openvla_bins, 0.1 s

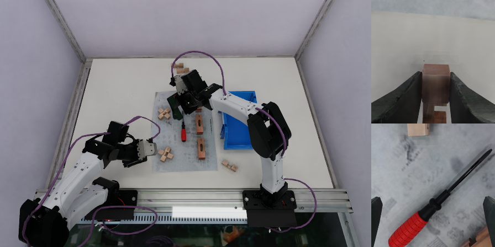R -21 -53 1005, -55 9 83, 69 -51 51, 80. L -183 145 941, 55 20 81, 19 92 -36, 18. Camera 948, -2 -48 -88

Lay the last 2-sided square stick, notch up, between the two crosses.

144 134 115 125 128 127 204 135 110 122 130 125 113 0
